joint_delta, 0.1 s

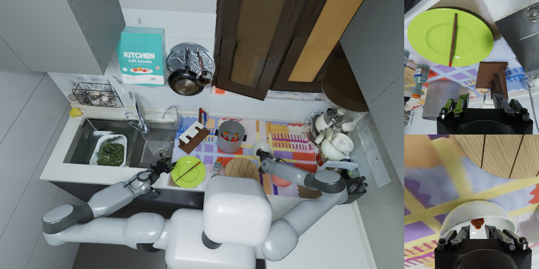R joints 34 38 -110 92 -45 -14 -28, 628 -331 35, 69 -6 -72, 25 95 16, 30. L joints -3 3 68 -127 109 -6 9, 437 238 171, 71 -41 -57, 50 87 0, 45. Camera -89 42 1349, 52 3 -85, 9 -100 2

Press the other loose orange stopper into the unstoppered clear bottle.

R495505502491502501504499 L500500500500500500500501
